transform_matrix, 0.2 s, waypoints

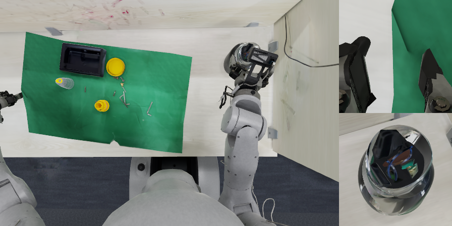R 461 -250 194, 82 -27 -50, -31 -95 0, 121. L 353 684 49, 34 8 -94, 23 -97 0, 37. Camera 304 -3 843, -2 4 -100, 0 -100 -4
right matrix: 0.476 -0.309 0.823 0.461 -0.157 -0.951 -0.266 -0.250 0.865 -0.003 -0.501 0.194; gripper: 0.121
left matrix: 0.911 0.230 0.341 0.353 0.215 -0.973 0.081 0.684 0.351 -0.001 -0.936 0.049; gripper: 0.037

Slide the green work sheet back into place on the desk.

right matrix: 0.476 -0.308 0.824 0.460 -0.156 -0.951 -0.266 -0.250 0.866 -0.002 -0.500 0.194
left matrix: 0.913 0.239 0.332 0.352 0.224 -0.971 0.083 0.687 0.342 -0.001 -0.940 0.045; gripper: 0.036
